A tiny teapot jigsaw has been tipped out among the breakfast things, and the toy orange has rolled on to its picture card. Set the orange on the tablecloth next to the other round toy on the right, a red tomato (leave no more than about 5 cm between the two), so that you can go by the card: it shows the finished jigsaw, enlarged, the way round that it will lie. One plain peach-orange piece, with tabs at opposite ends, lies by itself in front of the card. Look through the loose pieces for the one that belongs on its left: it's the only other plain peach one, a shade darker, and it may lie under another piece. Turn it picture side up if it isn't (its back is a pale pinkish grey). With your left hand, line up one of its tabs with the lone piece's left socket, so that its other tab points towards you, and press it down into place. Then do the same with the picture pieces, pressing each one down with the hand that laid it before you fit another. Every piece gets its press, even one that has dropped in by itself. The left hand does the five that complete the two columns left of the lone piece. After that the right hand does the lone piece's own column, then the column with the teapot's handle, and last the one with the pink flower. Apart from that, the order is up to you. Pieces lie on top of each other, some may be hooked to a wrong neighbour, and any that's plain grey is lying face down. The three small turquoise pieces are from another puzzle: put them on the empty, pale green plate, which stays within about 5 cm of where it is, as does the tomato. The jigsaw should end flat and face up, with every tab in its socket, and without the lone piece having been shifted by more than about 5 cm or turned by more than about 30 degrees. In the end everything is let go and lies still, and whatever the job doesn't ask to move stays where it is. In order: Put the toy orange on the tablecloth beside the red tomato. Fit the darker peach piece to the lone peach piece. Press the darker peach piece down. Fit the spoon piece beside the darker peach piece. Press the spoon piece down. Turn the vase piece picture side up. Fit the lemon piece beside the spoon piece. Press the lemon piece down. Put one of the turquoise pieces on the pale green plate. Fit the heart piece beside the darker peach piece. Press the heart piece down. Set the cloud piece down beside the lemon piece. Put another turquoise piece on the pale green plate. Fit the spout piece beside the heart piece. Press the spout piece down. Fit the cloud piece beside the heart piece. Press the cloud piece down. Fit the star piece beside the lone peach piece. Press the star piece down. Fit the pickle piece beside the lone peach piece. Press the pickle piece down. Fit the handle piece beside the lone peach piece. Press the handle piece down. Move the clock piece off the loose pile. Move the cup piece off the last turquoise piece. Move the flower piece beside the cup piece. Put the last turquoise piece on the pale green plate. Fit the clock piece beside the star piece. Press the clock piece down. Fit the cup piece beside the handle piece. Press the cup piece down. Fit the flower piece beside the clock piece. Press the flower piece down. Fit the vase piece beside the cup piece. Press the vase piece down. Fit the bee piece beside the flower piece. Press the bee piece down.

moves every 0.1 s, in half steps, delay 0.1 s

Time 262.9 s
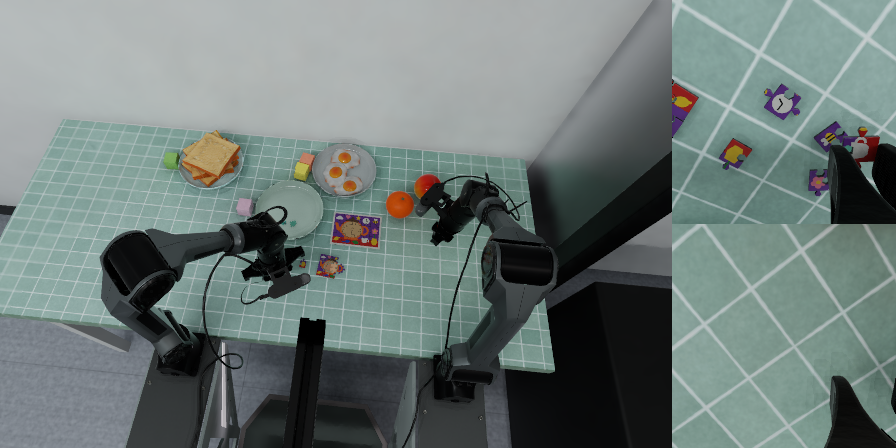C563 R572742369491599511566498575029 L471742338499600500410499457018

L534514462500522500500
L531518469500518500500
L524518480500514500500
L515524490500506500500
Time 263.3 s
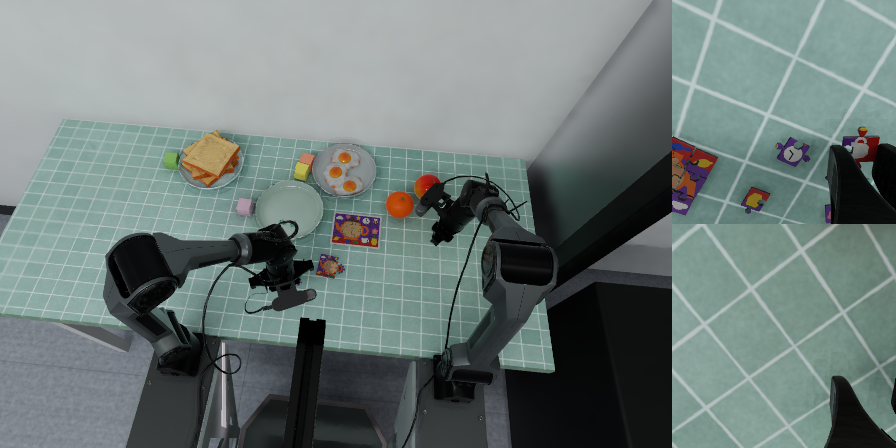C563 R572742369491599511566498575029 L475742332499600500405499467018

L510526497
L506528501
L502530500
L500526498
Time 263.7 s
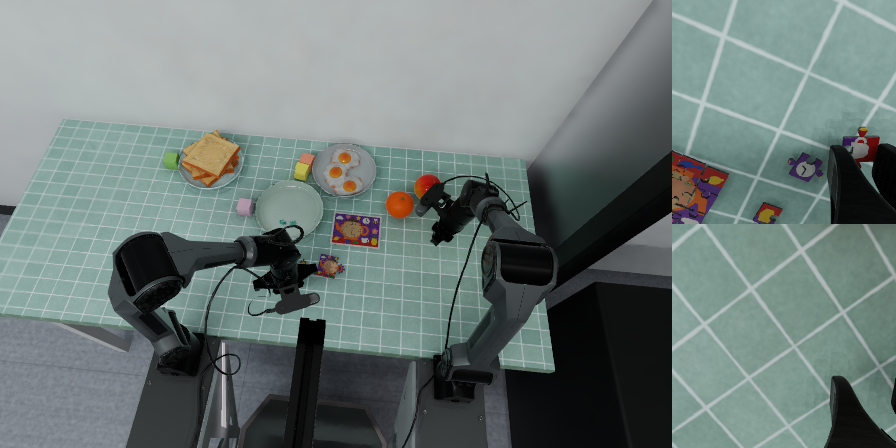C563 R572742369491599511566498575029 L477745331500600500405500470018

L498526496
L498528496
L498526496
L496520496
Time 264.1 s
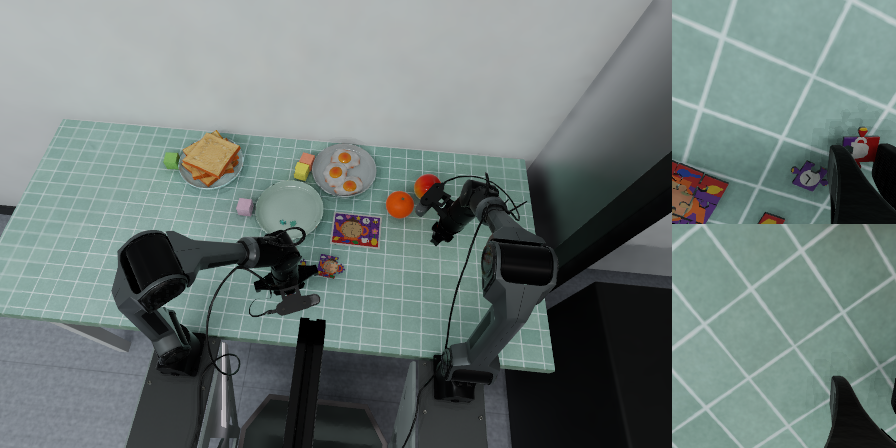C563 R572742369491599511566498575029 L478747331500600500405500470018

L496516498
L496514496
L496514496
L496514496
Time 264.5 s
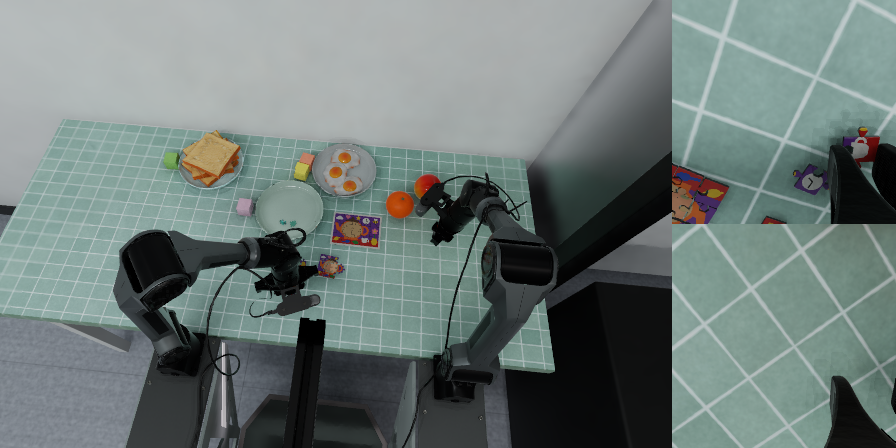C563 R572742369491599511566498575029 L478747331500600500405500470018

L498510498
L500506500
hold
hold
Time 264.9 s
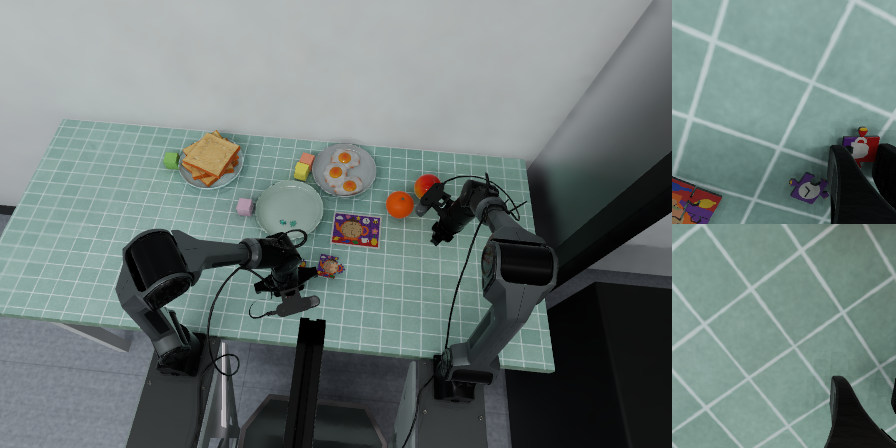C563 R572742369491599511566498575029 L477749331499600500405499470018

hold
hold
L500500500500500500507
L500500498500500500507
L500500500500500500505
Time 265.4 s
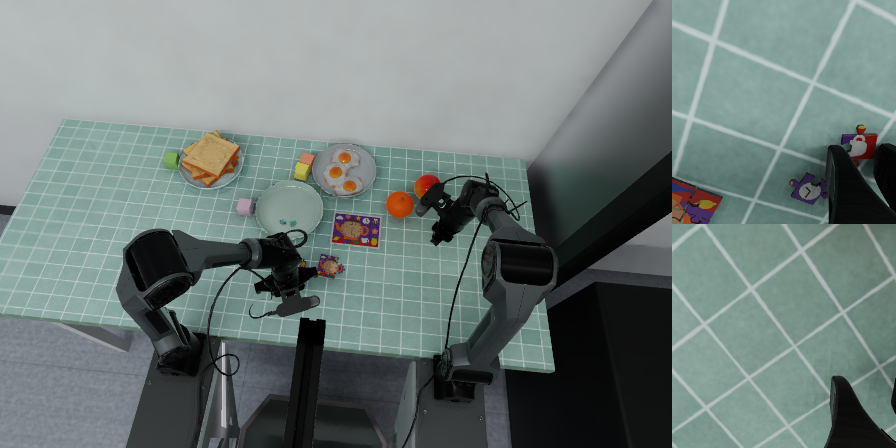C563 R572742369491599511566498575029 L477749331499600500405499470021

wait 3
L500496500
L500492500
L500482500
L502474502
L502464502
L502456502
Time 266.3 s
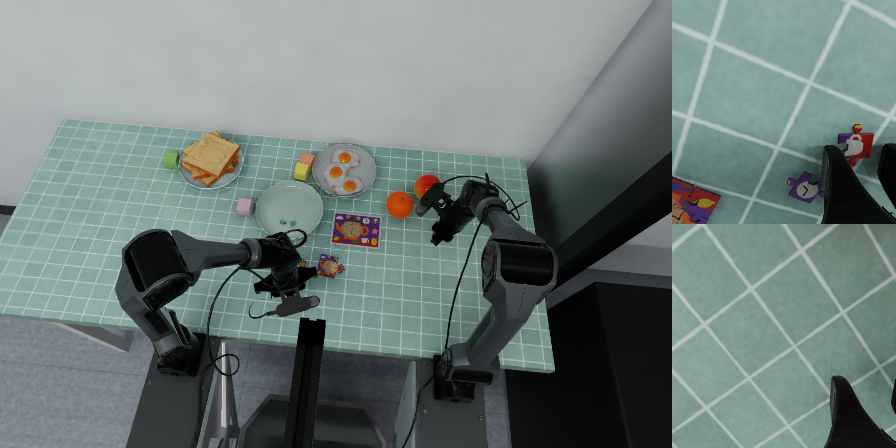C563 R572742369491599511566498575029 L477748331499600500405499470024

L502464500
L500476500
L502484500
L502486502
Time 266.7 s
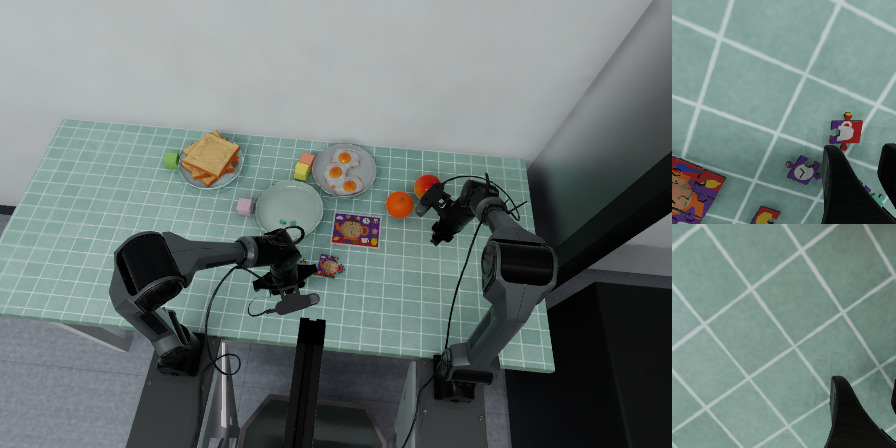C563 R572742369491599511566498575029 L477745331499600500405499470024

L502488502
L502488502
L502490502
L502494500
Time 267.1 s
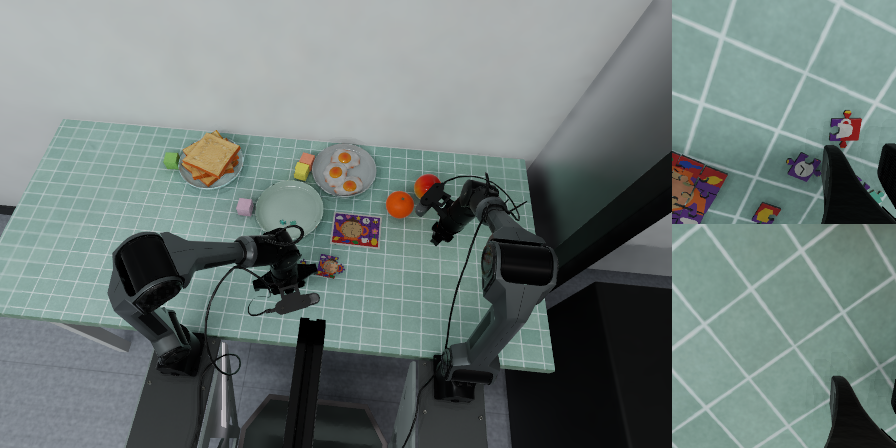C563 R572742369491599511566498575029 L477744331499600500405499470024

L500496500
hold
hold
hold
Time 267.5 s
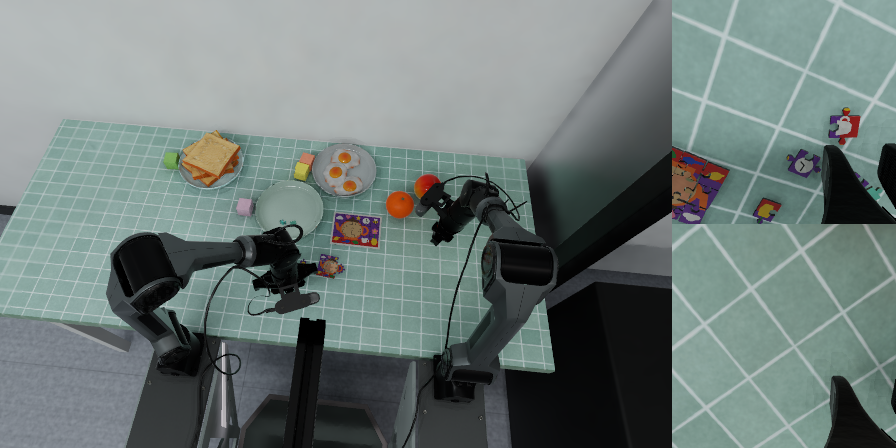C563 R572742369491599511566498575029 L477743331499600500405499470024

hold
L482492546500492500500
L465482594500484500500
L450496628500478500500
L445516636498478500500
L460532582496486502500
